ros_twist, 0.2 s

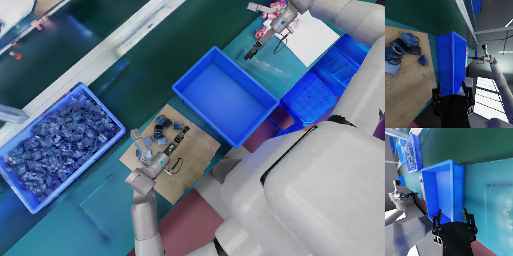R 355 -395 161, 8 72 -69, 3 -70 -72, 69. L 306 60 167, 15 -85 -51, 3 -51 86, 69. Camera 203 108 912, 13 -12 -98, -70 -72 0

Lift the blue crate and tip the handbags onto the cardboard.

right_twist: {linear: {x: 0.000, y: -0.011, z: 0.012}, angular: {x: 0.00, y: 0.00, z: 0.00}}
right_gripper: {position: 0.070}
left_twist: {linear: {x: -0.021, y: 0.025, z: -0.004}, angular: {x: -0.06, y: -0.03, z: 0.00}}
left_gripper: {position: 0.070}
